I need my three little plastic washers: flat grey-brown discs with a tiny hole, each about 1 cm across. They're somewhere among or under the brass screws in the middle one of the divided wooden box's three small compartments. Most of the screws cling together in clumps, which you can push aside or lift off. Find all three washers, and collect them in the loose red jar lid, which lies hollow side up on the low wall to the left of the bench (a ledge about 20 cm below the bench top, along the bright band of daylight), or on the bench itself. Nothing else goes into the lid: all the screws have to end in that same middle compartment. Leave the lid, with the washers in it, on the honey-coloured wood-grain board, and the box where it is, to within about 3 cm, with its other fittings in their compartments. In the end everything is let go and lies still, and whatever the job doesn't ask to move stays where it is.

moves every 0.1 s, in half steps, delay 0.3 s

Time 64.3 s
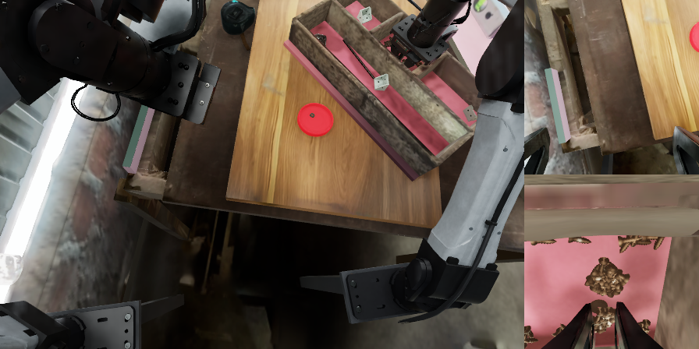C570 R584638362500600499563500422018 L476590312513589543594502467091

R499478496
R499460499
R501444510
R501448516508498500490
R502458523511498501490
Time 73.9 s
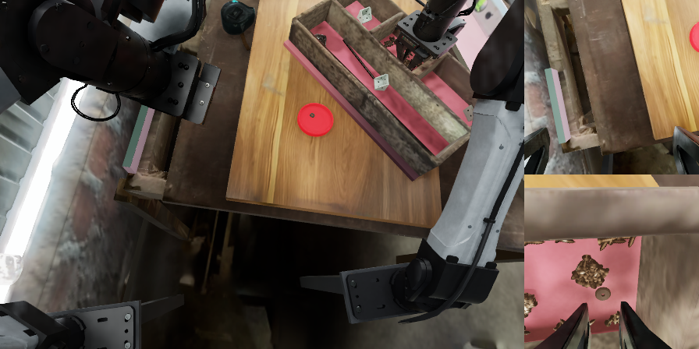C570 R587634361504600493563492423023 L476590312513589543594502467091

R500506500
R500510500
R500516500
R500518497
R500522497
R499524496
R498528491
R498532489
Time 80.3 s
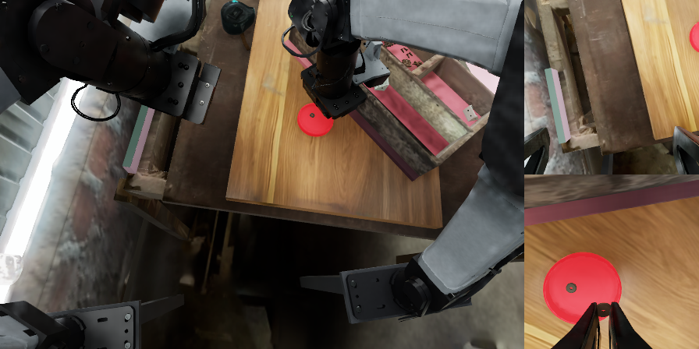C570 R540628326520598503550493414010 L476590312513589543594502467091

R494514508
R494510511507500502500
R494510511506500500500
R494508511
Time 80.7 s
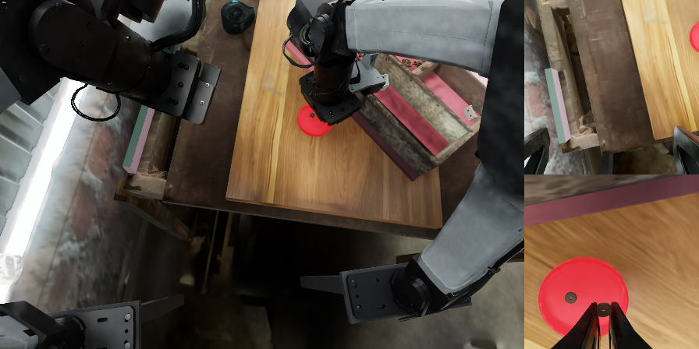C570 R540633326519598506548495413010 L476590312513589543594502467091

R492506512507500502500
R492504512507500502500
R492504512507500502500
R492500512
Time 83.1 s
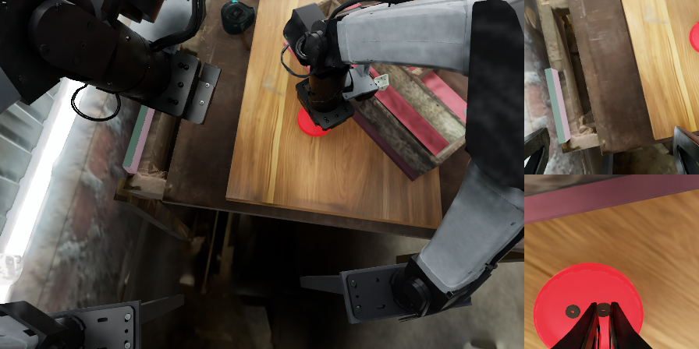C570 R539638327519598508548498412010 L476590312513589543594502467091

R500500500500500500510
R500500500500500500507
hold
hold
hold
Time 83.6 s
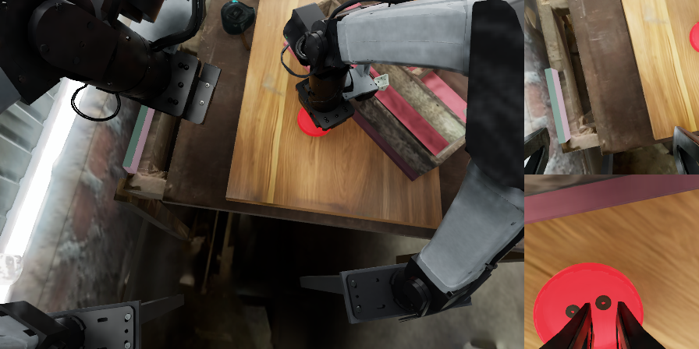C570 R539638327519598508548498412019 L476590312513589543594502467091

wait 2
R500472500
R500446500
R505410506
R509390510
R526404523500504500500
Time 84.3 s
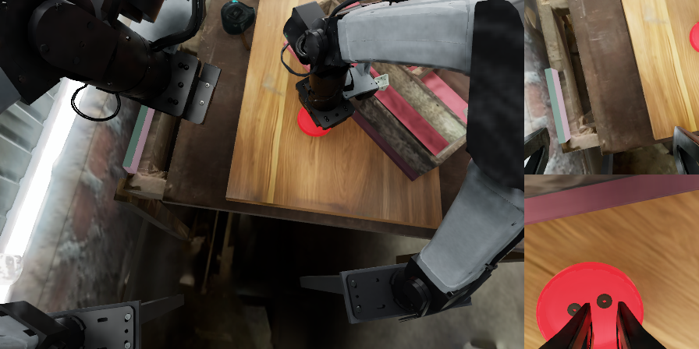C570 R539636328519598508548498412020 L476590312513589543594502467091

R541426533500508500500
R561462542497512497514
R570486539495514494514
R573506542492512494507
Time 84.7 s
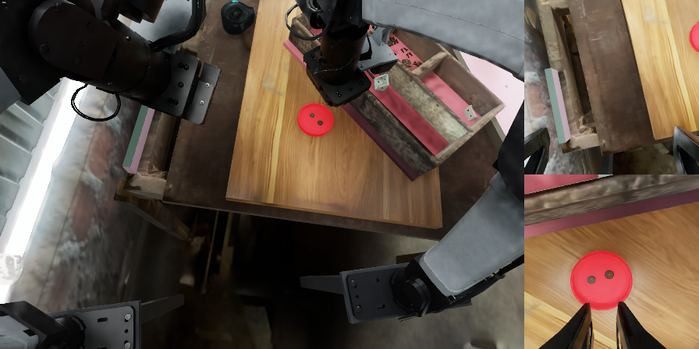C570 R540618330518598510547500412020 L476590312513589543594502467091

R574524541488512492500
R576534537486512491500
R576534537488512492500
R574532538489512494500
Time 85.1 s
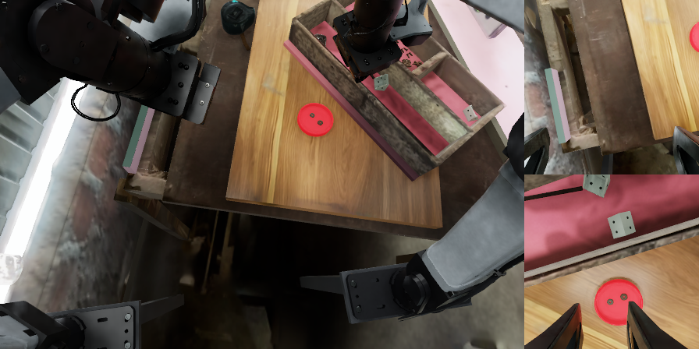C570 R548611338519598512539504408033 L476590312513589543594502467091

R576532540488512495500
R574534538486512494500
R574536538486512494500
R573536537486512494500
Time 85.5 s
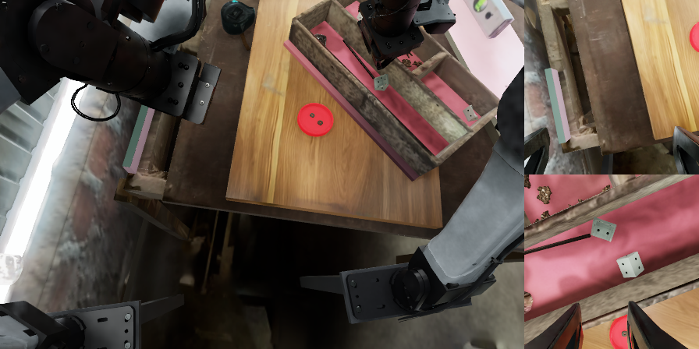C570 R561612347522597509529502404033 L476590312513589543594502467091

R576536537488512495500
R576538537488512495500
R576538537488512495500
R572548535486514496500
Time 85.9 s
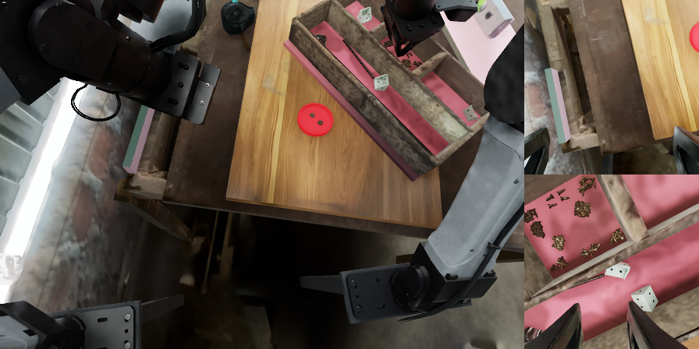C570 R572612356524597506521501402033 L476590312513589543594502467091

R569558535486514496500
R549556518487510498500
R531570505485506498500
R517574495482502500500
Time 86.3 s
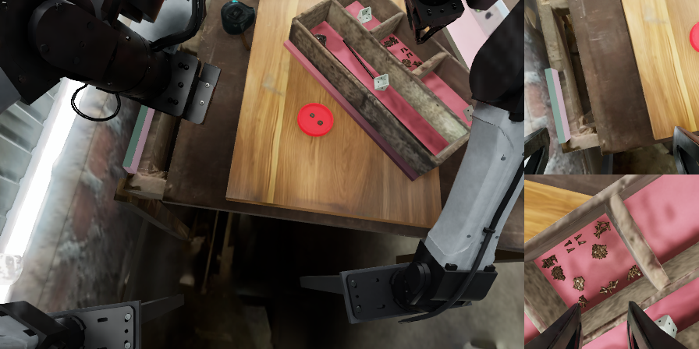C570 R584613364527596503512500401033 L476590312513589543594502467091

R514578495480500502500
R515574489480500502500
R515568487483500502500
R512560487484500501500
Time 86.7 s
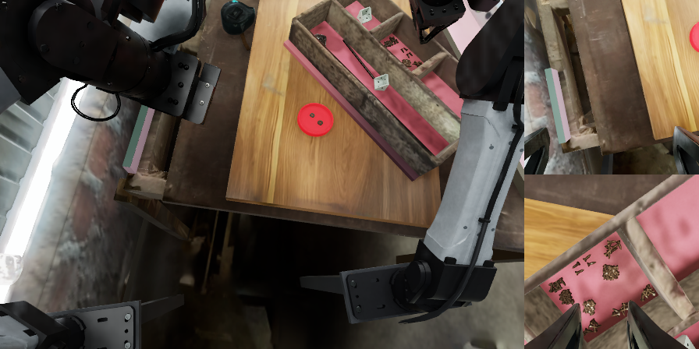C570 R588618368527596501509498400033 L476590312513589543594502467091

R509560484483500502500
R508564485483500502500
R508564485484500501500
R509560486486500502500
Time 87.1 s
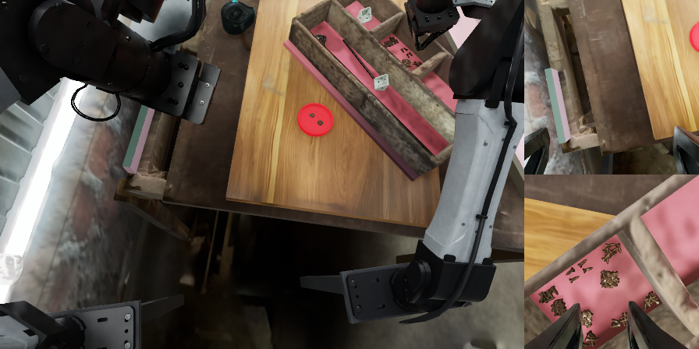C570 R589622368527596498509495401033 L476590312513589543594502467091

R509558486486500502500
R508558485486500502500
R508554485486500502500
R508548485487500501500
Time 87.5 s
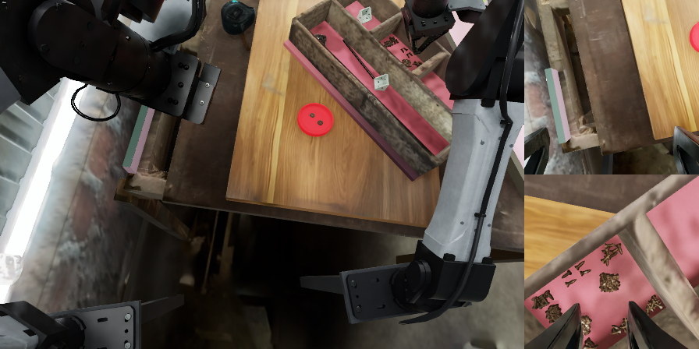C570 R589625368527596496509493401033 L476590312513589543594502467091

R508546485487500501500
R508546485487500501500
R508546485487500501500
R508540485489500502500
R506524489493498501500
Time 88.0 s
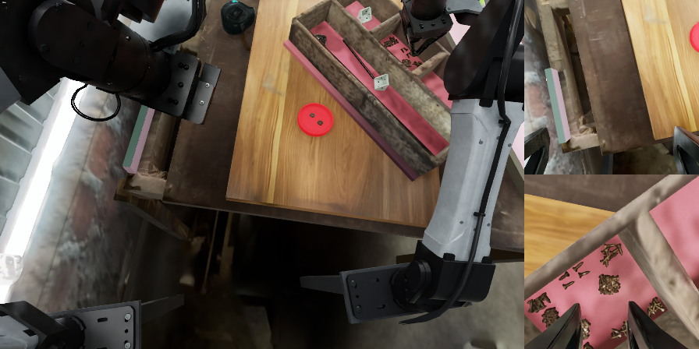C570 R589627367527596495509492401033 L476590312513589543594502467091

R503510495
R497506494
R497504494
R497502494
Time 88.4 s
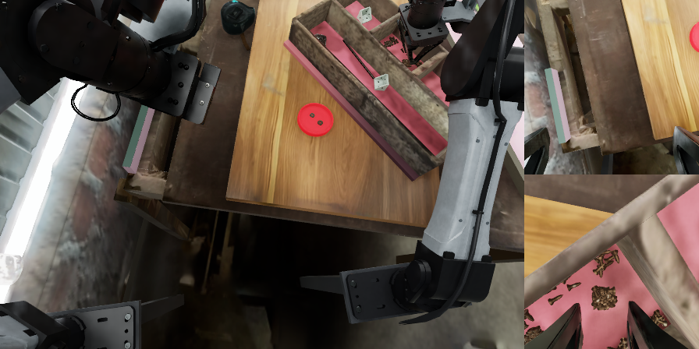C570 R590632366527596491509488401033 L476590312513589543594502467091

hold
R497496503
R497496503
R497496503
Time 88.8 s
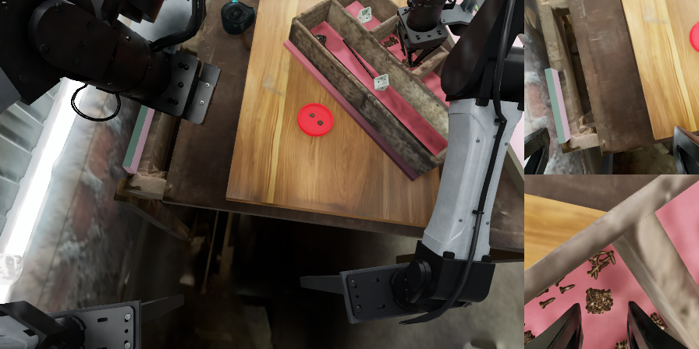C570 R590633365527596490510487401033 L476590312513589543594502467091

R499496501
R499496501
R499496501
R499494501
R499494501
R499500501
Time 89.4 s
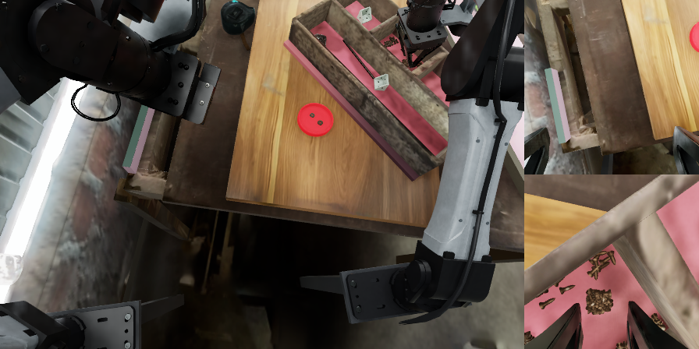C570 R590633365527596490510487401033 L476590312513589543594502467091

R499506501
R499510501
R500512500
R500514500
R500516497
R500516497
R499516499
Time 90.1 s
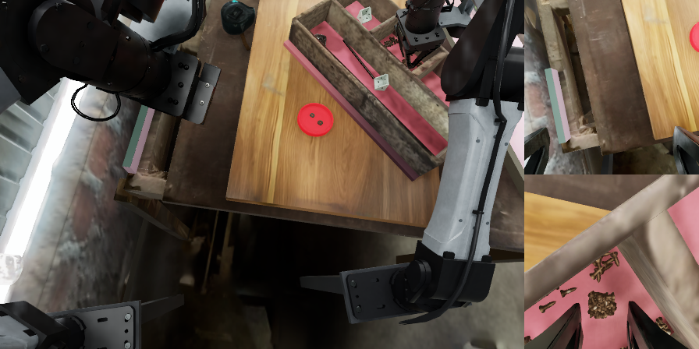C570 R590635366527596491510488401033 L476590312513589543594502467091

R500516500
R500520497
R499518496
R499518496
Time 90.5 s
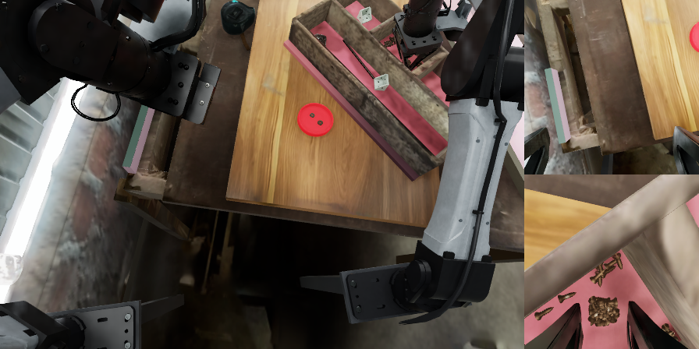C570 R590637366527596491510488401033 L476590312513589543594502467091

R499518496
R499518496
R499516496
R499516496
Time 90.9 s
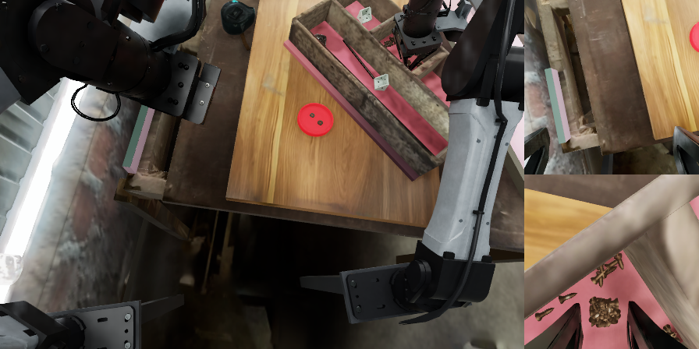C570 R590637366527596491510488401033 L476590312513589543594502467091

R499518496496502501477
R499518496496502501477
R499516496496502501489
R499516496497502500492
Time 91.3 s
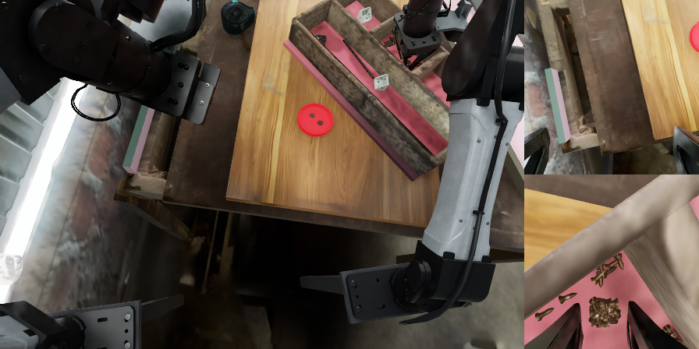C570 R590637366527596492510489401028 L476590312513589543594502467091

R499516496497500500492
R499514496496500501492
R500514494
R499514496
R499514496
R499514496
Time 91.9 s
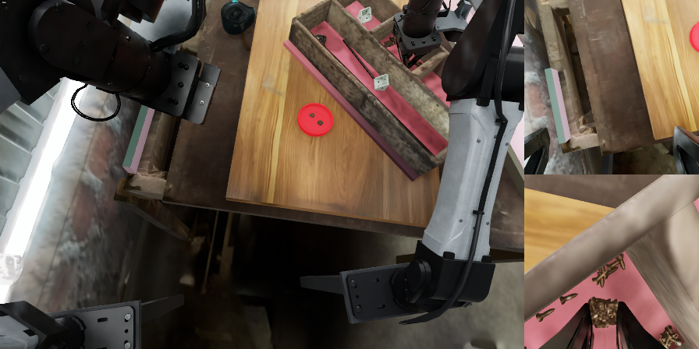C570 R590637366527596492510489401020 L476590312513589543594502467091

R499496496
R499478496
R499460499
R499442501
R501444513508500500490
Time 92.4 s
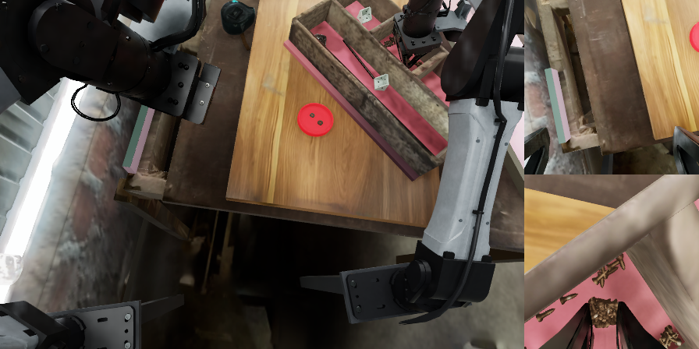C570 R590637366527596491510488401020 L476590312513589543594502467091

R500450521513500499490
R501458516511500501490
R501460516511500501490
R499462514510500499490
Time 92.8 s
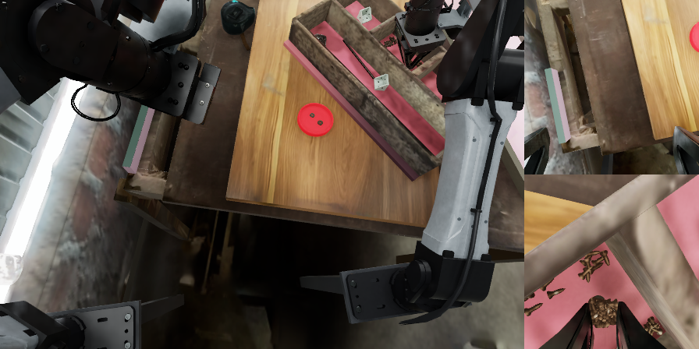C570 R590635364526595486510483402020 L476590312513589543594502467091

R501462513510500499490
R501462513510500499490
R501468510508500500490
R501468510508500500490
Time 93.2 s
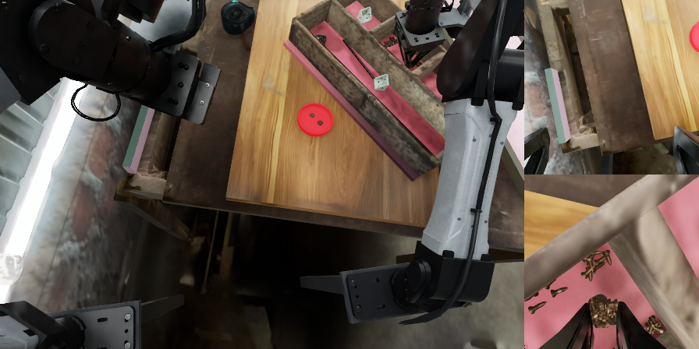C570 R590634365526596487510484402020 L476590312513589543594502467091

R500470508507500499490
R501474507507500499490
R501484504
R501494501
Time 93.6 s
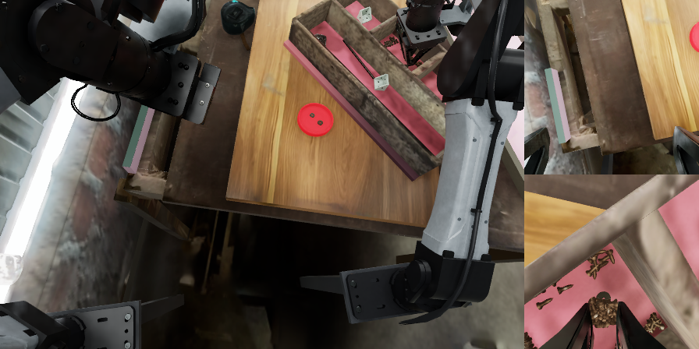C570 R590633365526596488510485402019 L476590312513589543594502467091

R499506496
R500512494
R500512494
R500512494
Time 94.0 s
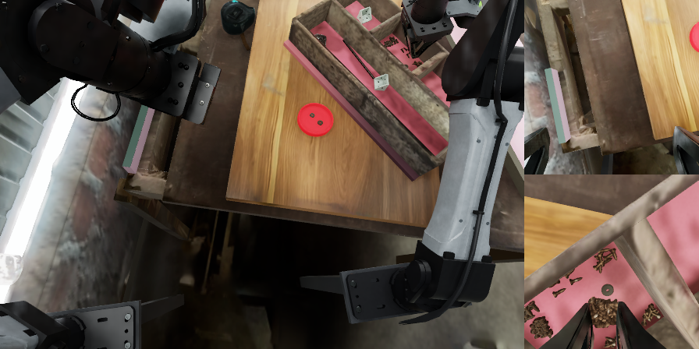C570 R590629366526596492510489401019 L476590312513589543594502467091

R499512496
R500508497
R501506499
R501506499
R500504500
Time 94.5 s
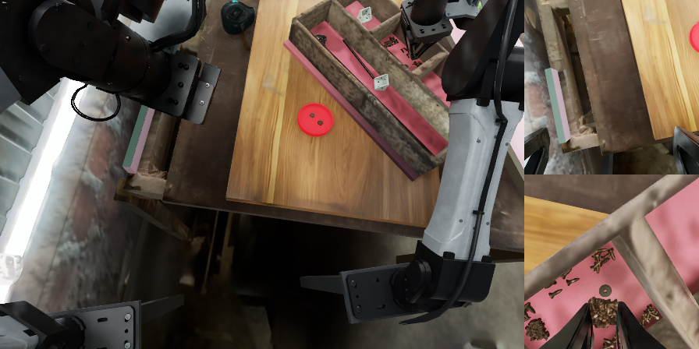C570 R590629366526596491510488401019 L476590312513589543594502467091

R500504500
hold
hold
R497504508501494504490
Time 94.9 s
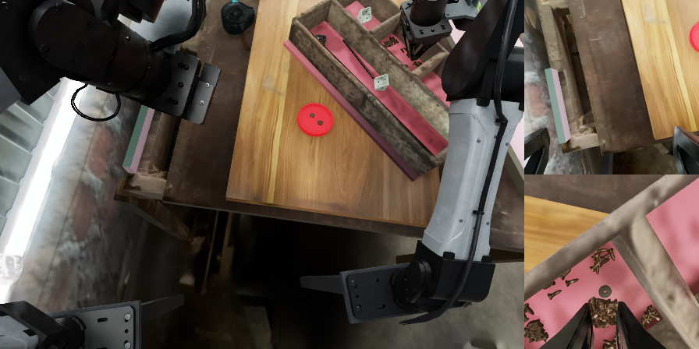C570 R590630366526596491510488401019 L476590312513589543594502467091

R491506516502486509490
R484506527506476516490
R481508539509468522490
R478510538510466523490
R479512540511464525490
R484518527506470522490
R489520515502476517490
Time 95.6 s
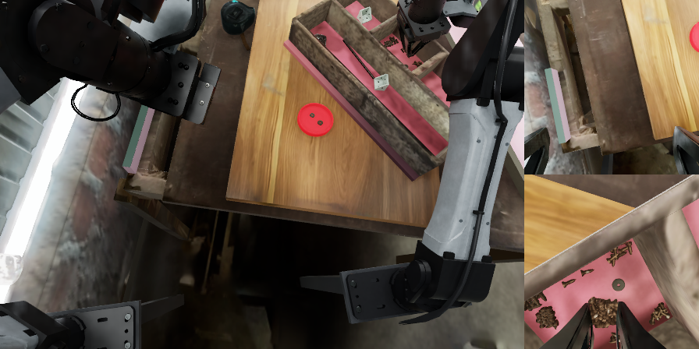C570 R588630368522597495518491402019 L476590312513589543594502467091

R492528512501484513490
R495536510500490508490
R497544503497494505490
R499552496494496505490
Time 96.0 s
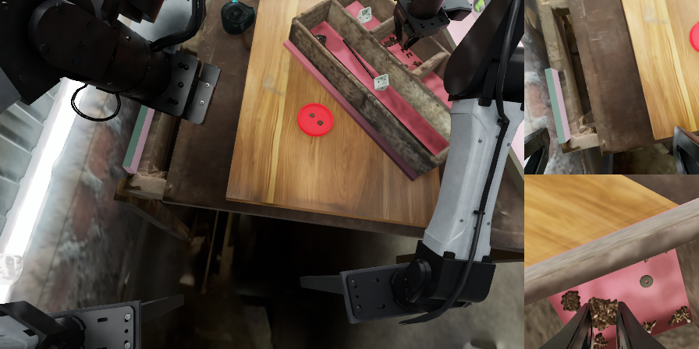C570 R586630374513599504533499406019 L476590312513589543594502467091

R499550490491498505490
R498542489491498505490
R499536490493498504490
R500532492494498505490
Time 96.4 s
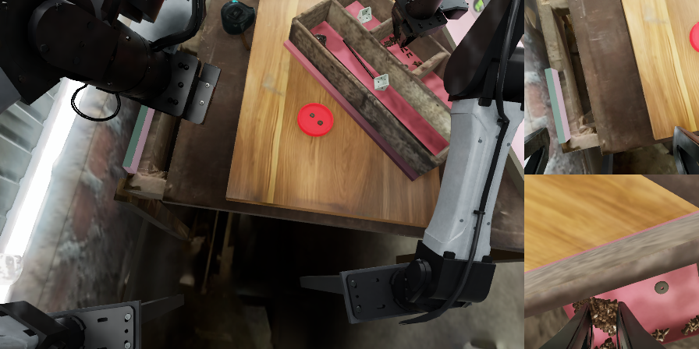C570 R585632375512599507535502406019 L476590312513589543594502467091

R499530493494498505514
R499526493494498505506
R500526494494498503500
R502518496
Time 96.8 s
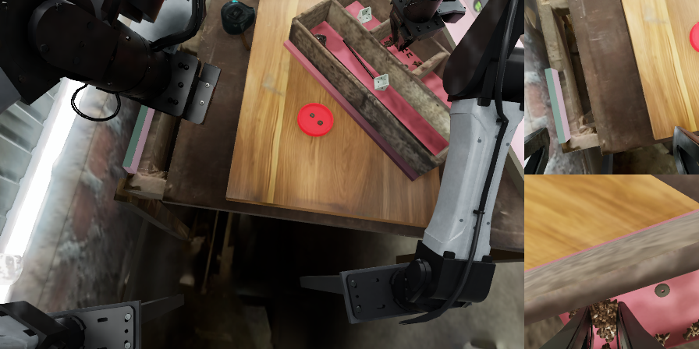C570 R585633375511599506535501407021 L476590312513589543594502467091

R501508499
hold
hold
hold
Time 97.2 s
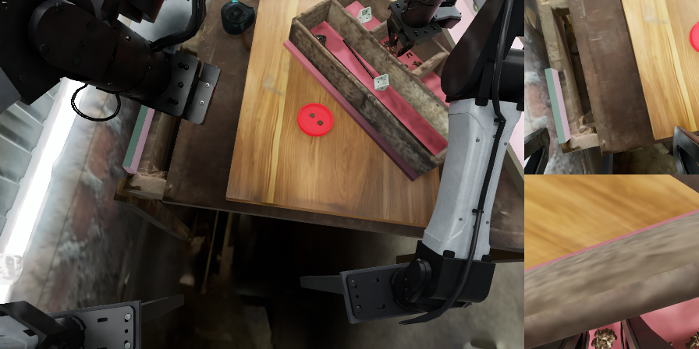C570 R585636374510599503536500407025 L476590312513589543594502467091

hold
R501480499
R502458496
R506458492499492501500
R510460496501484501500
R512468489501478501500
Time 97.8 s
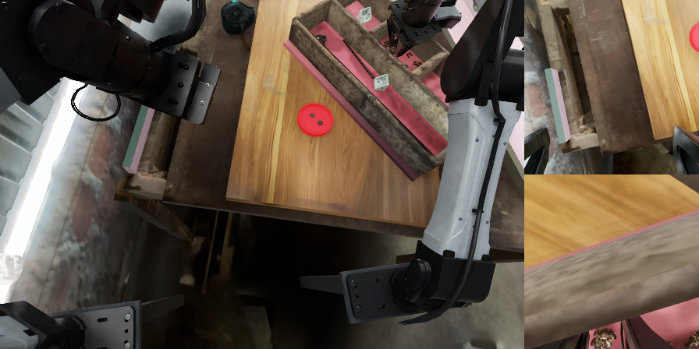C570 R585636373510600502536498407025 L476590312513589543594502467091

R512468487501476501500
R510466481499474501500
R509458484501474501500
R509458484503474500500
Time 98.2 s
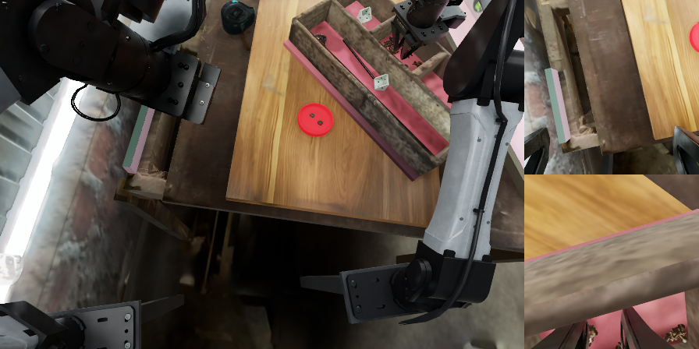C570 R587636371508600498543495410025 L476590312513589543594502467091

R511454488504476502500
R507448493506480500500
R506452497508484500500
R503454497508486500500
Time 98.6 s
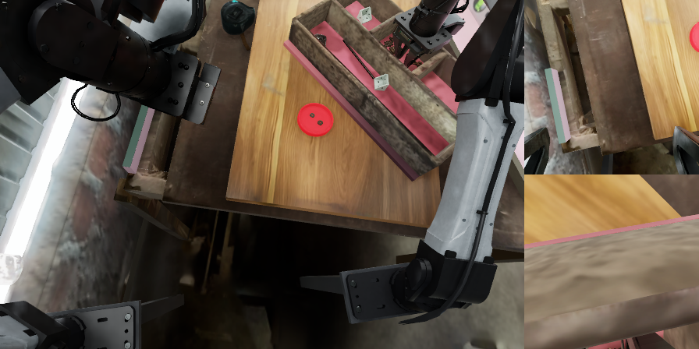C570 R588637366507600493553491416025 L476590312513589543594502467091

R501458501510490499500
R501462504510494499500
R501462504510498499500
R501462504509498498500
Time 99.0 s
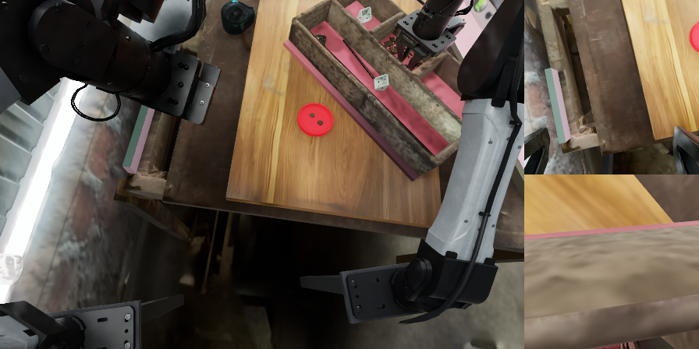C570 R589637364506600493560490421025 L476590312513589543594502467091

R501462504509500498500
R501462504509500498500
R501462504507500499500
R501462504507500499500
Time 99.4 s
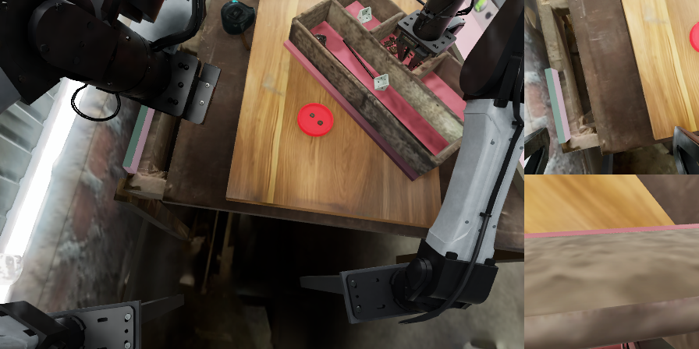C570 R589637364506600493561491422025 L476590312513589543594502467091

R501464507509500498500
R501468504507500499500
R501478504
R500494503
R500504500
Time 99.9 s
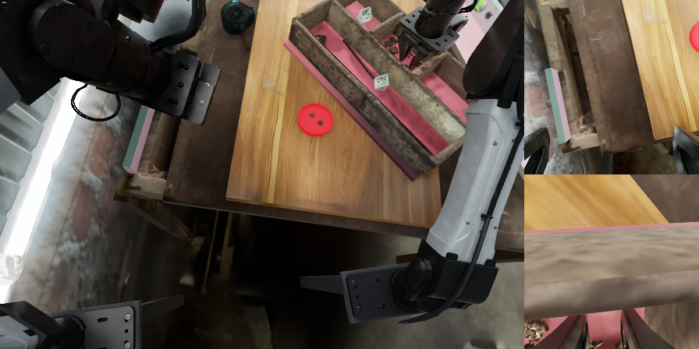C570 R589635364506600495562492422025 L476590312513589543594502467091

R501504501
R500506500
R500504500
R500504500
R500504500
R500504500
R501504501
R500504500
R500504500
R500508500
R500512497
R502514496
R499518490
R501520489
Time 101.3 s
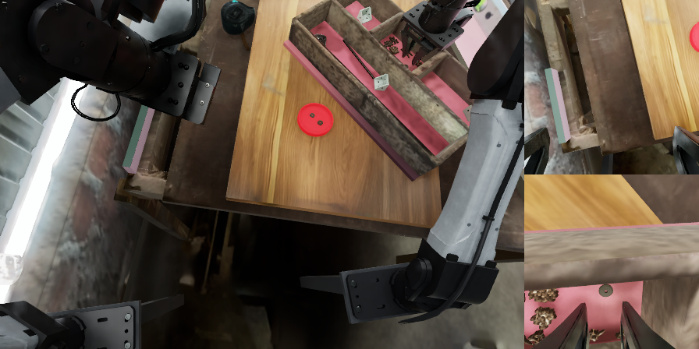C570 R590632365507600498562494421025 L476590312513589543594502467091

R499518490
R500516494
R499516493
R499518493
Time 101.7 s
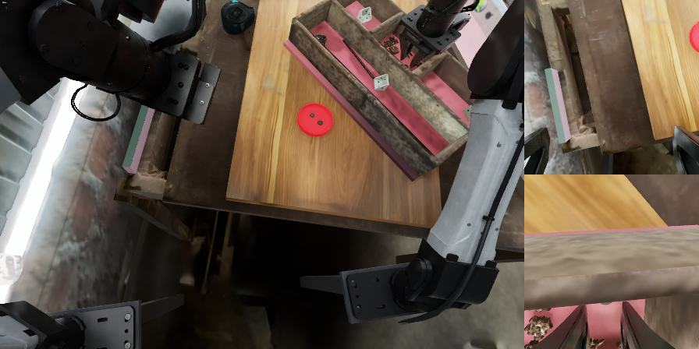C570 R590635365507600498561494421025 L476590312513589543594502467091

R499520493
R499518493
R499522493
R499520490
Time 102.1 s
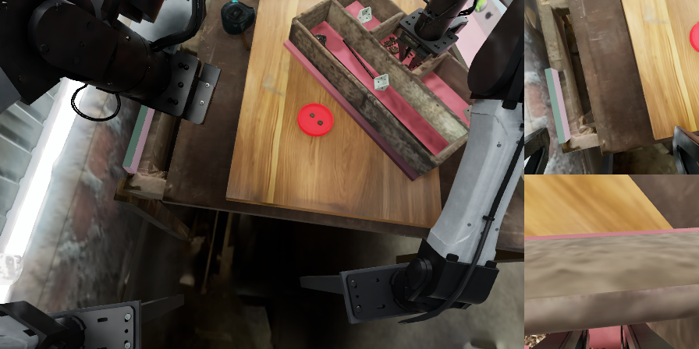C570 R590637365507600498561494421025 L476590312513589543594502467091

R499516490
R499516490
R499516490
R499516490
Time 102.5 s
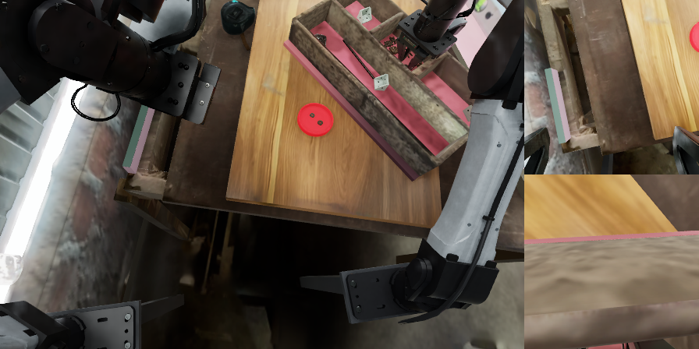C570 R590638365507600499561495421025 L476590312513589543594502467091

R498516491
R499516490494500500482
R498516491494500500482
R501514489493500498493
R502514487493500498500
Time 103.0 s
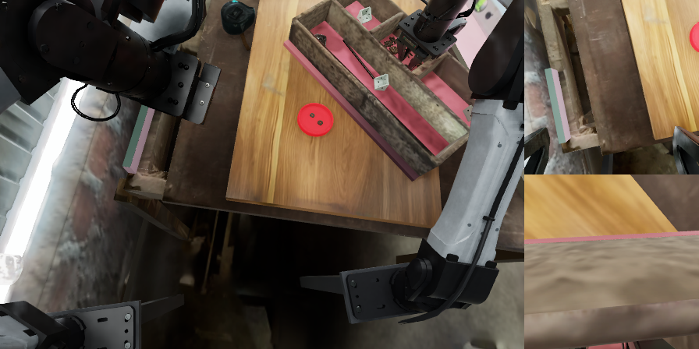C570 R590638366507600500562496421020 L476590312513589543594502467091

R502514490493500498500
R502514490493500498500
R502514490495500497500
R503512492495500497500
R502512490495500497500
R502514490495500497500
R503512492
R503512492
R502512493
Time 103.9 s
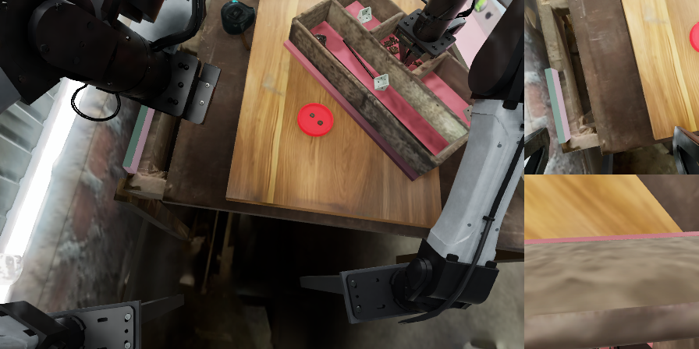C570 R589638366506600500562496421010 L476590312513589543594502467091

R502512493
R502512493
R502512493
R502512493
R502512493
R502512493
R502512493
R502512493
R500486492
R500460492
R493418504503500500500
R486376529517500501500
R474350540528500502500
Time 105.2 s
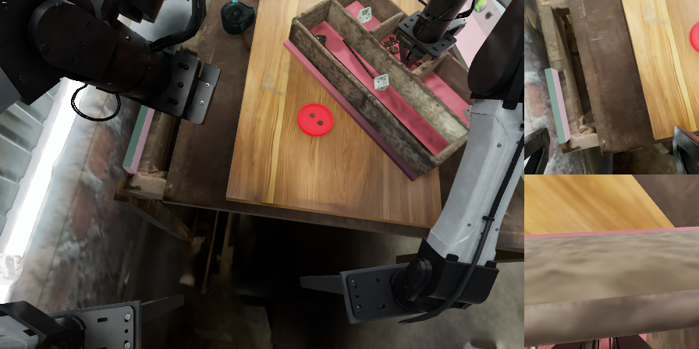C570 R590638363508600495562491422010 L476590312513589543594502467091

R464344540535500501500
R445364522534500499500
R428374513537500499500
R420396494534502499500
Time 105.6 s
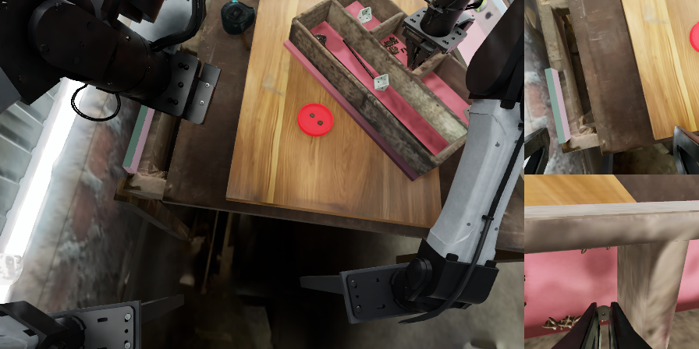C570 R589630359508599487562485423010 L476590312513589543594502467091

R417418485530502500500
R420432480525504501500
R422436481525506501500
R423434483528506502500
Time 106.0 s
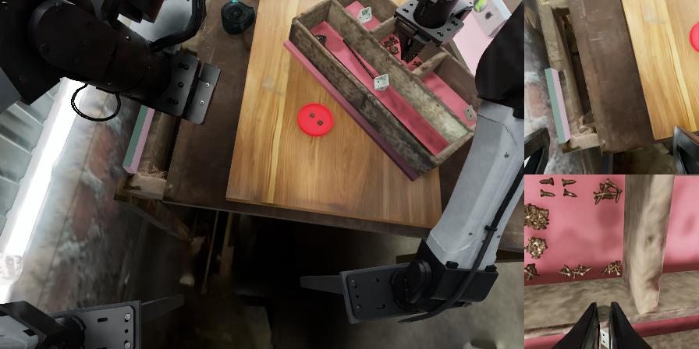C570 R580622355510599492563488423010 L476590312513589543594502467091

R422432484530506503500
R420432483530506503500
R419434484528506504500
R420438483528506504500
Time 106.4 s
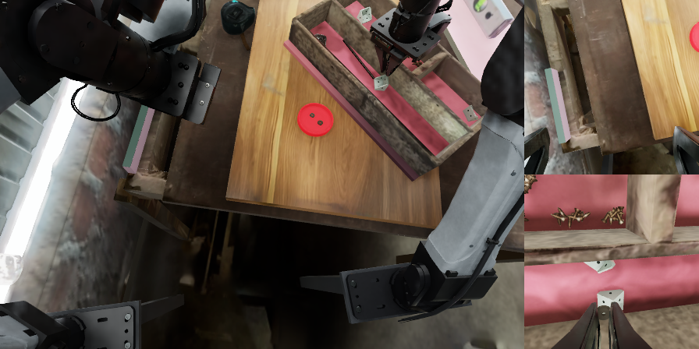C570 R570622348512599493563487424010 L476590312513589543594502467091

R419440484527506506500
R419440481527506506500
R417442483528506507500
R416446481528508507500
